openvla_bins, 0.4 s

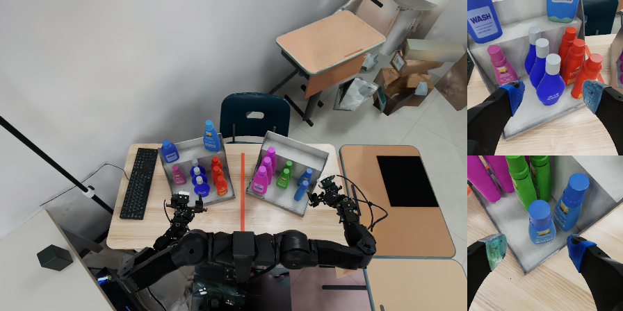R 356 148 1211, -37 -25 90, 87 -43 24, 59. L -179 156 1155, 12 -62 78, 99 11 -7, 60. Camera 1345, -2 -51 -86

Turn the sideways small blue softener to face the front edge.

126 126 132 128 128 128 167 129 129 129 127 128 128 168
